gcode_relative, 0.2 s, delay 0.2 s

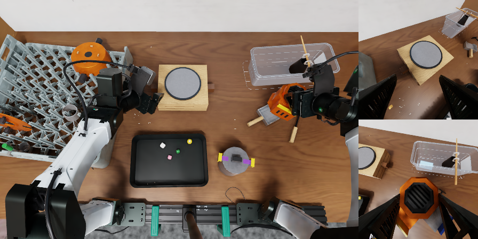R 344 -315 214, 62 15 -77, 23 -97 0, 68. L 390 131 155, 61 -51 -60, -59 -80 8, 79. Camera 64 35 789, 33 1 -94, 1 -100 0

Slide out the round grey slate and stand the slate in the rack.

T1 G91 G1 X0.2 Y-0.4 Z0.1 A-0.1 B0.0 C-0.1 S27.4
T2 G91 G1 X18.4 Y-17.7 Z-4.8 A1.6 B3.4 C3.4 S79.7
